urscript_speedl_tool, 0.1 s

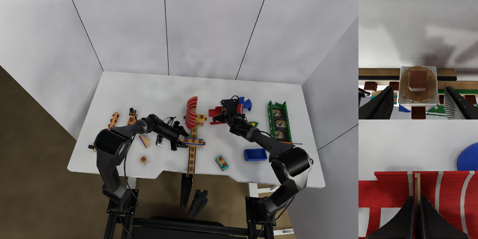R 234 904 549, -3 71 70, 100 -4 7, 5. L 37 951 420, 70 71 -6, 9 0 100, 52. Camera 993, 1 87 49, 100 -1 0

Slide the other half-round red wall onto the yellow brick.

speedl(in_tool([-0.032, 0.013, -0.108, -0.26, -0.09, -1.81]), a=5) # right
rq_move(255) # right
speedl(in_tool([0.004, -0.005, -0.016, 0.00, 0.00, 0.00]), a=5) # left
rq_move(114) # left
